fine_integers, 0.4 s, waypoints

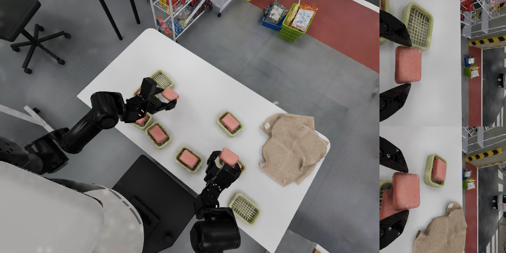R 430 -190 90, 79 3 -61, 3 -100 0, 79. L 508 207 71, 78 -3 -62, -4 -100 0, 78. Camera 263 -115 839, 22 18 -96, 62 -79 -1
43006,-19026,8963,-28062,-385,-13761,7857,50785,20681,7063,28119,-541,13625,7813

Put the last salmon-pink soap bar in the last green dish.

34509,-31544,9306,-28232,-15,-13750,6174,54147,27977,8290,27730,-1819,13544,6226
